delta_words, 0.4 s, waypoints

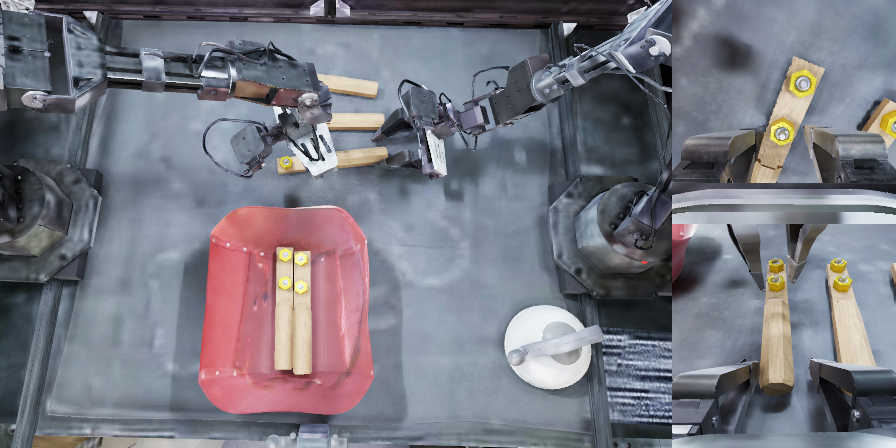R 77 809 390, -85 53 -8, -9 1 100, 40. L -40 799 372, -3 100 -2, -46 0 89, 31. Camera 831, 0 95 30, 100 0 0

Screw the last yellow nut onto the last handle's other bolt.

R left 1 near 1 tipaway 0 close 1 L up 4 away 1 ccw 47 open 1
